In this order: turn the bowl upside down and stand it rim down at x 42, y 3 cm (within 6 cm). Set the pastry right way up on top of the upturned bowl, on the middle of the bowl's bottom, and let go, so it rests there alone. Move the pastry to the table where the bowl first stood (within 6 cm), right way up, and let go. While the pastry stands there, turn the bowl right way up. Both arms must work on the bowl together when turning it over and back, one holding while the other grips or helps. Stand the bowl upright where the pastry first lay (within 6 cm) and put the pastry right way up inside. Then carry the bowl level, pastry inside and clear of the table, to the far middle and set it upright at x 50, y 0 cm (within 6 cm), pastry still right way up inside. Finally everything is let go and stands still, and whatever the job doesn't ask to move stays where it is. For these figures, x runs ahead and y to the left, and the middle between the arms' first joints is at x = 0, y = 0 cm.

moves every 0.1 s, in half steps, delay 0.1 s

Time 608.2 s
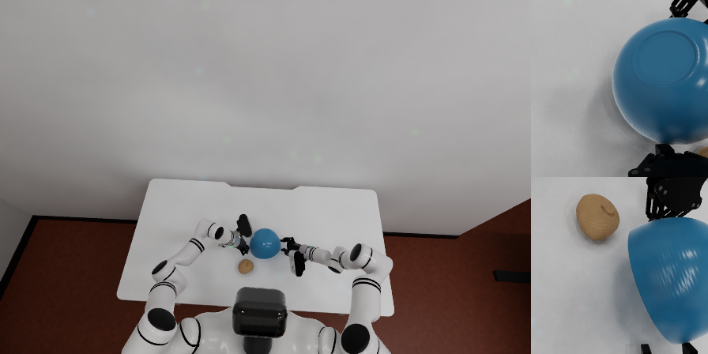C560 R522820339446574540494449586036e576708295 L483821334532595504536492407000e427727289

R491486491490518529500 L531482484479484490500e512482523
R491488491490518529500 L531484484479486492500e512482523
R487490489490516531500 L523484492483484491500
R487492487488516531500 L523484490485484491500
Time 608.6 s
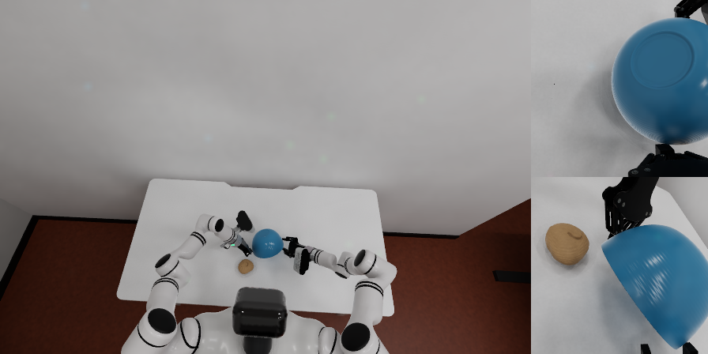C560 R523817339439565545518456588036e580712291 L487818330537593493546475415000e429724292

R485492487488518527500 L523488488485484491500
R485492489490522525500 L523490488487486491500
R484490495492526523500 L523490490489486491500
R486492495494528523500 L523490490489486491500
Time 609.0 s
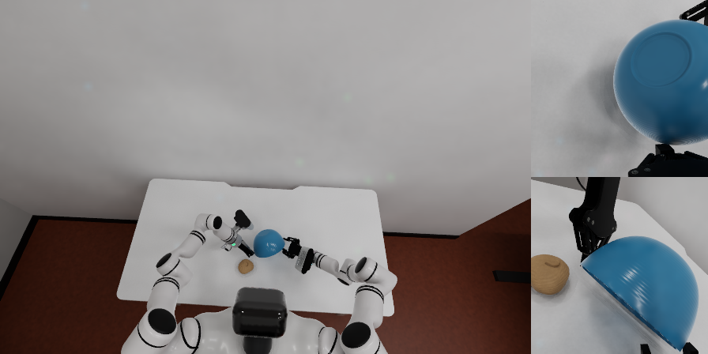C560 R522816339436557551540467586037e581717287 L489817327542590488553465423000e430724293

R485494493494530523493 L519492490489488493500
R485496493494530523493 L517492493491488493500
R486496495496528522491 L518492495493490492500
R486498495498528522494 L518492495495490492500
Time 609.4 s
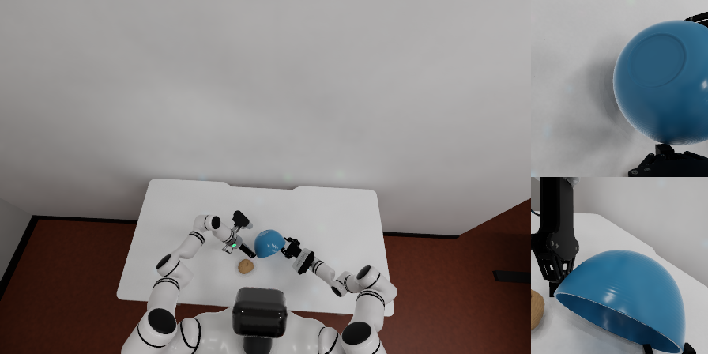C560 R522814341442548566565479573030e582724280 L491816325547587485558457431000e430724292

R486500495498528524493 L518492495496490494500
R486498495498526526495 L518492497496490494500e488498499
R490500499499514516485 L514494499500494496500e490496503
R492502501498502504487 L505494508
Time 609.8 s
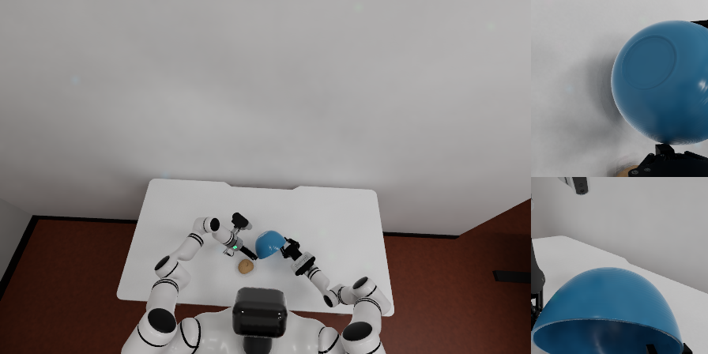C560 R522814342448541575579489561023e580730275 L493816322549586484561453436000e429725291

R494502502498496500480 L503494508
R494502504498496500486 L505496508
R494502500500496500495 L504496506
R496504496 L502496504
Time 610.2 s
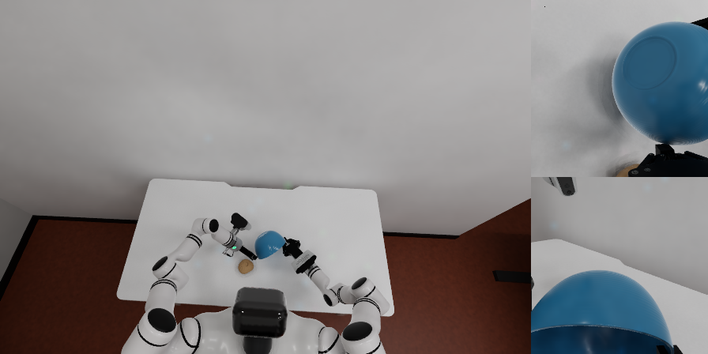C560 R523814344449540576580490560006e579730274 L492815322549586485562454436000e427725290

R496500496 L494492498
R498496496 L487490493
R498492496 L471490482
R500490500 L454490473
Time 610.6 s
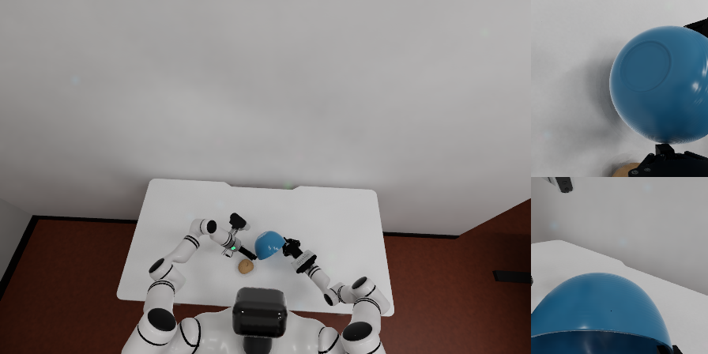C560 R522813343448540575579490560005e580729275 L491813321551585486561453436000e423726288

R502488502 L443490468
R500484504 L441490466
R500488504 L462496479e463494483
R498494504 L483500493e486492499
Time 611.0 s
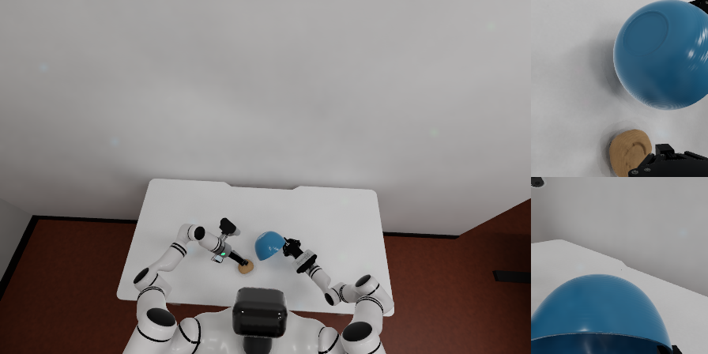C560 R523812343448541575579490561005e582728276 L482811315550585486561453436000e414727283

L498498504
R498496502
R498496502
R496496502
R498498500
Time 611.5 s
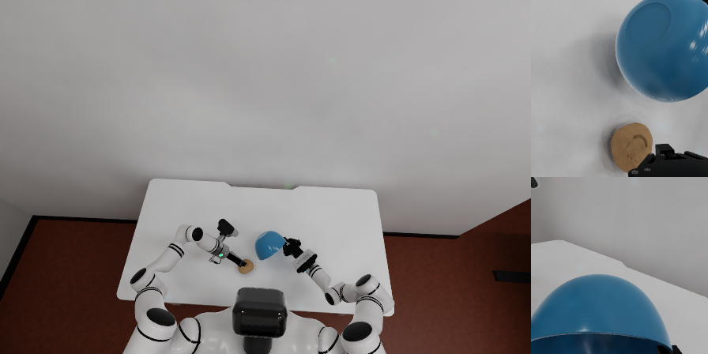C560 R523811343448541575579490561005e582727276 L481811315550585486561453436000e412726282

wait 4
R500496498496502504497 L500500500494490498500
R500490496494502506497 L500498500490480499500
R502486496487510515497 L500498500484468497500
R504484494480516524497 L502498498480460498500
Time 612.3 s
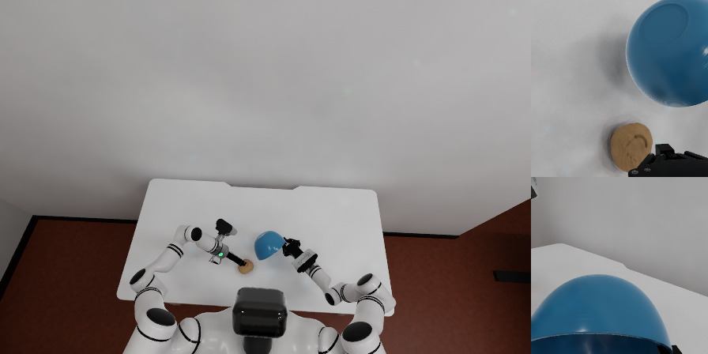C560 R522810342447541574580496560005e584726276 L480811315552584487567450446000e412726281

R503486486471520534497 L502498498478456498500
R505486484467524539497 L504496498480458496500
R505490484465528539497 L502496500480458498500
R506496479463528541497 L502496500480458498500
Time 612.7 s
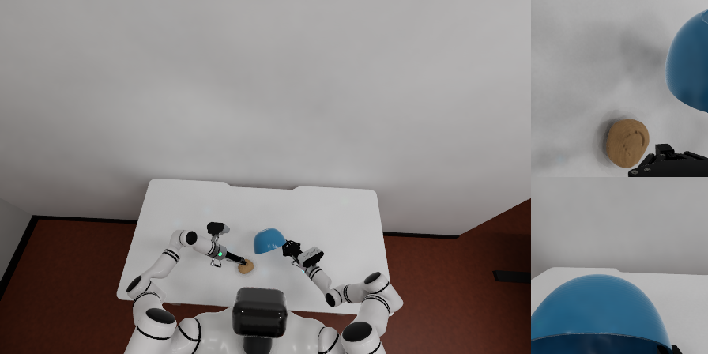C560 R521806340448543573585529544005e588723277 L481810315557582491579442478000e410728276

R506500477463528541497 L504496500482458497500
R506500477465528541497 L502498498480456498500
R504502476465530541497 L504496498480458496500
R504504474463530539497 L502496500480458496500
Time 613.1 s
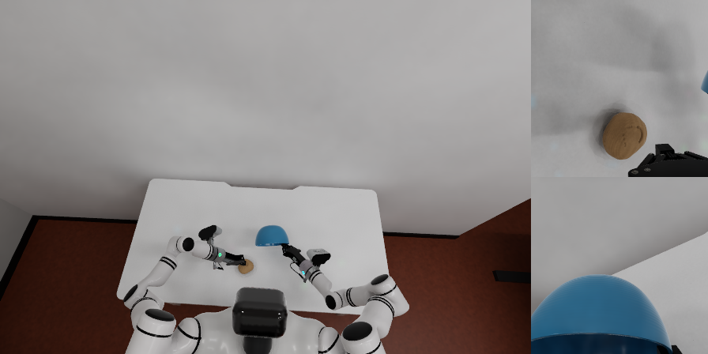C560 R522806335449546572576563514005e592722274 L481810315560580497579441514000e408730270

R502504474463530541497 L502496500480456498500
R504502476465530541497 L502496500480456498500
R504504474465532539497 L504498500480458498540
R504504476465532539497 L502500500480458498540e496506472
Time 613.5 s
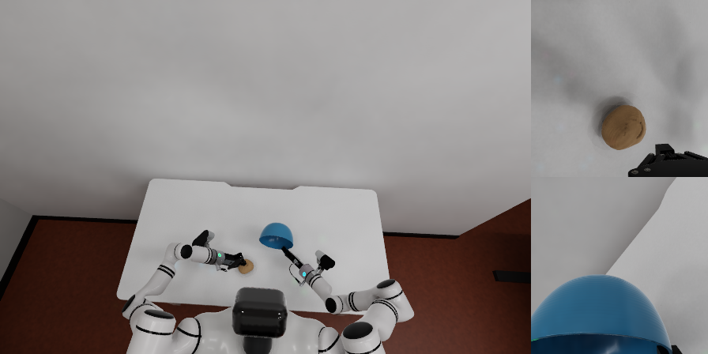C560 R522806330450550571553582479005e595722271 L481809315561579504568445548004e408732264

R502504474465532539497 L504500500482458497540e498506470
R504502474465532539497 L500502498482458497534
R502502474465532539497 L502502500480458498521
R504504476465532539497 L504502500480456498510
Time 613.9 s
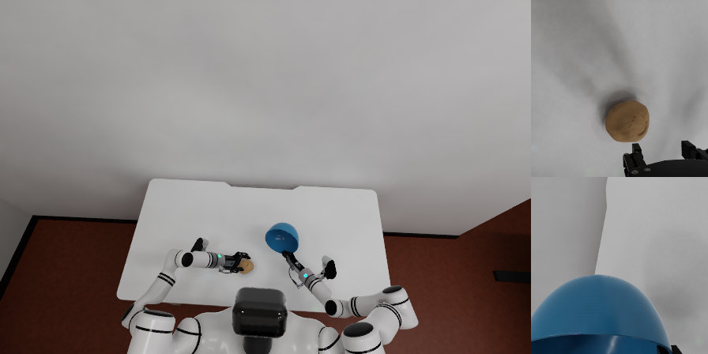C560 R522806325451553569519584449005e598722266 L481810316560579512547453575056e408734258

R502504474465534539497 L504502500480458498500
R504504474467534537497 L504502498480458496500
R502502472465536539497 L502502500480458496500
R504502472465536539497 L502502498480458498500e513506481
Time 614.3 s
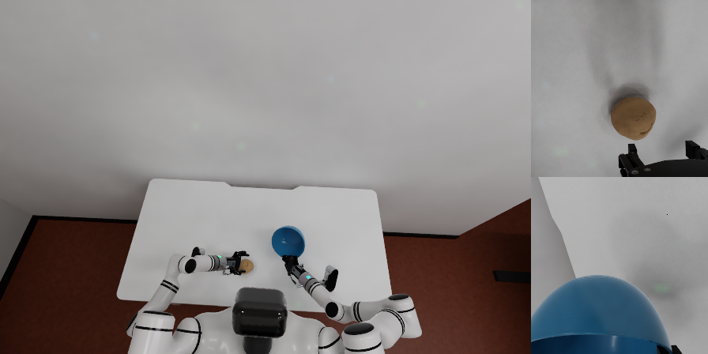C560 R522806321452556567480568429005e600722261 L481810316557580518519466592062e412737253

R502504474467536537497 L502502500480456498500e511506485
R502506474467536537497 L502500500482458497500
R500508474467536539497 L502502500480458498500
R500510474467536537497 L504502498478458498500
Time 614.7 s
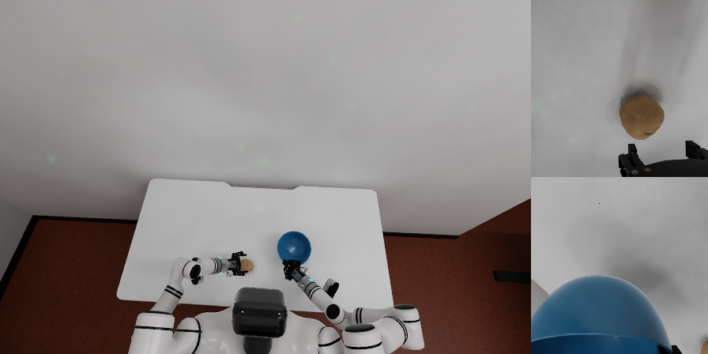C560 R522806316454560566445539426005e601724254 L481811316551583523487481597062e416738249

R500514476469534534497 L504500500480458498500e512504499
R496516478472532532497 L506500500480458498500e504502504
R501520482480522522497 L500500502486468499500
R499520486485516515497 L502500500490476499500
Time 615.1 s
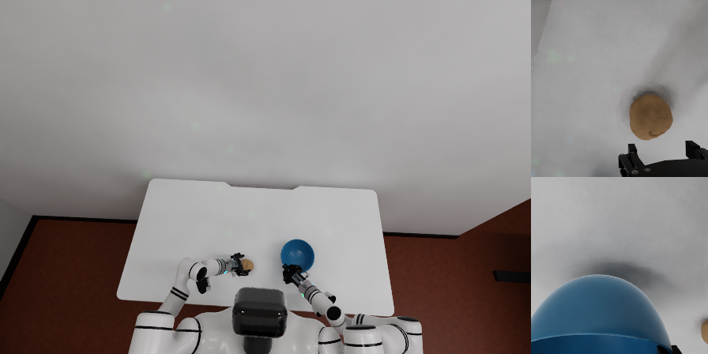C560 R522809312455562564423508437005e601725247 L481812316545586525457496590062e419739248

R500516494492508507497 L502500500494486498500e489496511
R498512496 Le469490518
R500506500500500500531 L494500504
R500504498500500500531 L496500502
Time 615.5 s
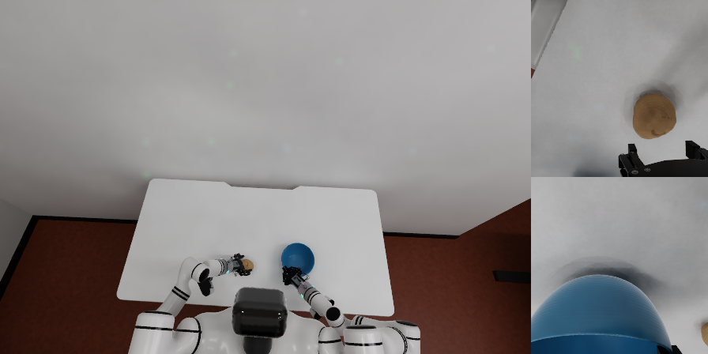C560 R522812311455563563419502441008e600727245 L482812316544586525450500586062e418739250

R500504498500500502523
R500504498500500500506 Le487494509
R500502496 Le487494509
R498500496
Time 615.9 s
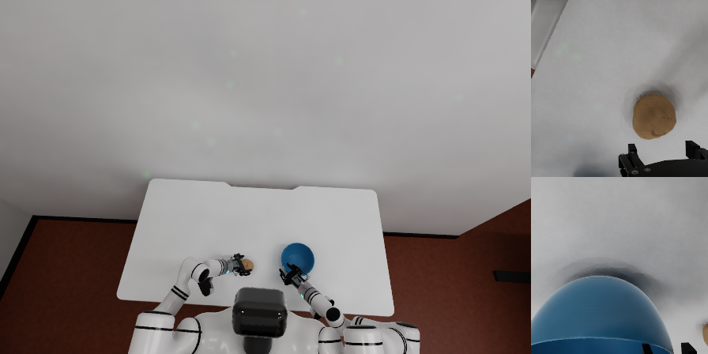C560 R522812311455563564419502441034e600727244 L482812316544586525449500586062e417739251

hold
hold
hold
R500486500 L500506500
